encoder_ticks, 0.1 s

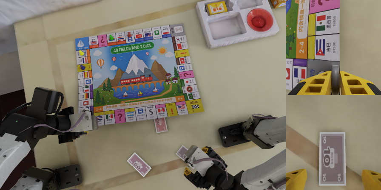R joints 127 84 37 -44 32 92, -52 -139 36, 43 30 -85, 58 -81 1, 66. L joints -29 69 37 -48 27 64, 149 187 81, -5 -47 -88, -100 9 1, 9. Camera 41 -1 813, 22 -3 -98, -24 -97 -3
3494,3008,2469,1542,2413,3097,66,1721,2828,2474,1504,2351,2773,9

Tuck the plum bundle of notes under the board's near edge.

3498,3026,2456,1573,2413,3101,67,1721,2828,2474,1504,2351,2773,4
